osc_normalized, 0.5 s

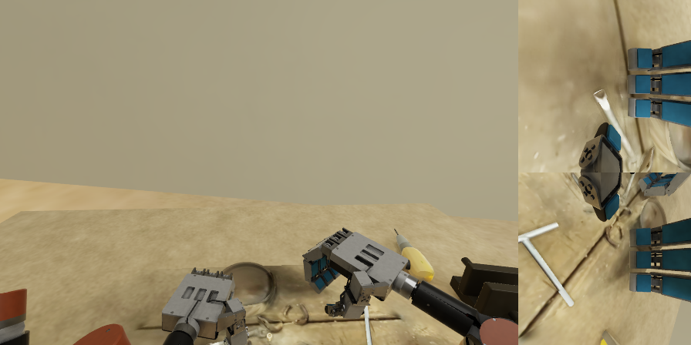R 531 -148 95, 10 16 -98, -98 -16 -12, 29, tips -99 -65 136, -96 -107 133, -71 -123 130, -44 -138 126. L 501 73 21, -4 3 -100, 92 40 -2, 21, tips -100 69 133, -91 103 128, -64 116 124, -36 127 116. Base. Camera 113 0 545, 94 0 -35, 0 -100 0

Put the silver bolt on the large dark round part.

[0.000, 0.000, 0.000, 0.000, 0.000, 0.000, 0.57, 0.000, 0.000, 0.000, 0.000, 0.000, 0.000, 0.000, 0.000, 0.000, 0.000, 0.000, 0.000, -0.004, 0.000, -0.052, -0.005, 0.006, 0.003, 0.67, 0.000, 0.000, 0.000, 0.000, 0.000, 0.000, 0.000, 0.000, 0.000, 0.000, 0.000, 0.000, 0.000, 0.000, 0.000]
